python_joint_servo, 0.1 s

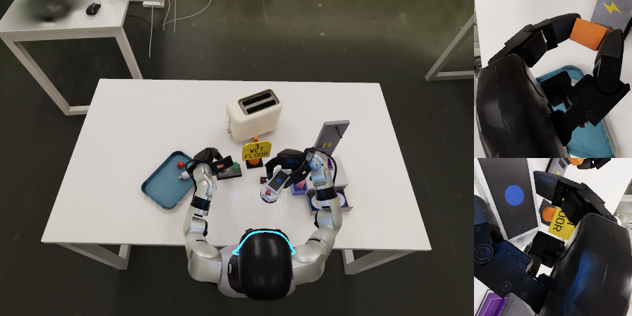R joints -48 -41 16 15 2 -9 72, 288 -86 181, -47 26 -84, 47 88 1, 46, tips 3 56 133, 1 112 129, -40 45 61. L joints -35 19 -12 8 42 44 -36, 394 116 85, 5 -57 -82, -99 -12 2, 29, tips -3 -68 131, -3 -103 133, -41 -42 56. Camera -120 48 1046, 50 1 -87, 1 -100 0
right.servo_j([-0.837, -0.720, 0.285, 0.262, 0.040, -0.151, 1.255])
right.gripper.move(0.046)
right.move_thumb(0.003, 0.056, 0.133)
right.move_index(0.001, 0.112, 0.129)
right.move_middle(-0.040, 0.045, 0.061)
left.servo_j([-0.603, 0.335, -0.209, 0.138, 0.731, 0.766, -0.634])
left.gripper.move(0.029)
left.move_thumb(-0.003, -0.068, 0.131)
left.move_index(-0.003, -0.103, 0.133)
left.move_middle(-0.041, -0.042, 0.056)

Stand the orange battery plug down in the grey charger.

right.gripper.move(0.000)
left.servo_j([-0.636, 0.308, -0.213, 0.191, 0.743, 0.790, -0.603])
left.gripper.move(0.000)
